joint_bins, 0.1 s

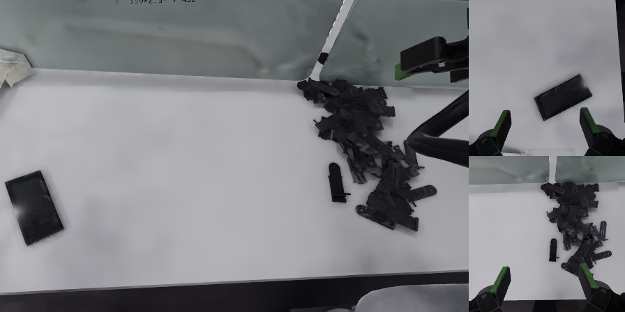R joints -2 -63 -7 -160 -2 125 -5, 349 -352 406, 48 2 -88, 1 -100 -1, 91. L joints -37 -44 63 -158 11 130 100, 352 341 202, 8 -49 -87, -100 -4 -7, 90. Camera -3 20 742, 51 -16 -84, -8 -99 14

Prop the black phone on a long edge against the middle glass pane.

128 128 128 128 128 128 128 255 100 136 151 135 132 126 149 254
